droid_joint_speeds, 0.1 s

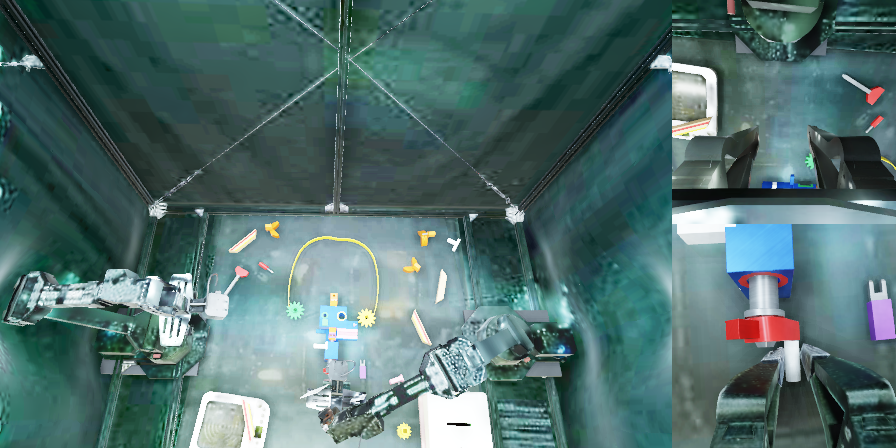R joints 25 42 -17 -31 82 129, -110 -3 20, 57 -2 -82, -5 -100 0, 9. L joints -3 -44 26 1 102 -4, 1 336 276, 1 -8 -100, 100 2 1, 40. Camera -226 20 1231, 44 -2 -90, 1 -100 2

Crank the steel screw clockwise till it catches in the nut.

[0.00, -0.01, 0.02, 0.00, -0.01, 0.01, 1.00, 0.00, 0.00, 0.00, 0.00, 0.00, 0.00, 0.22]
